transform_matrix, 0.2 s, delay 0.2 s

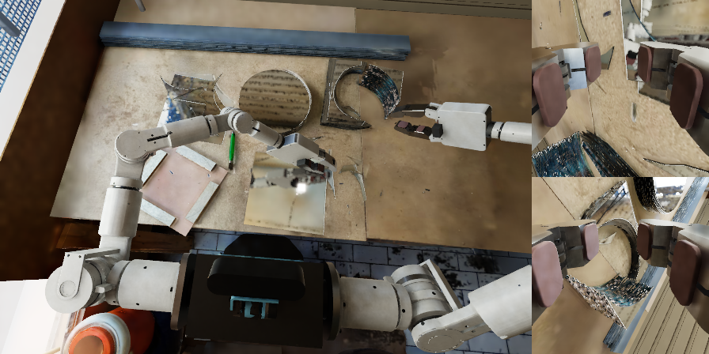R 623 -458 198, 44 63 -64, 40 50 77, 51. L 468 -240 37, -4 -74 -67, 7 66 -74, 51. Camera 68 -9 1088, 31 2 -95, 8 -100 1
right matrix: -0.805 0.395 0.442 0.623 0.593 0.503 0.629 -0.458 0.026 0.768 -0.639 0.198; gripper: 0.051
left matrix: -0.997 0.069 -0.036 0.468 0.073 0.664 -0.745 -0.240 -0.028 -0.745 -0.667 0.037; gripper: 0.051

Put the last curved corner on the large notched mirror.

right matrix: -0.805 0.395 0.442 0.623 0.592 0.503 0.629 -0.458 0.026 0.768 -0.639 0.198; gripper: 0.050
left matrix: -0.991 0.104 -0.085 0.452 0.133 0.661 -0.739 -0.225 -0.021 -0.743 -0.669 0.037
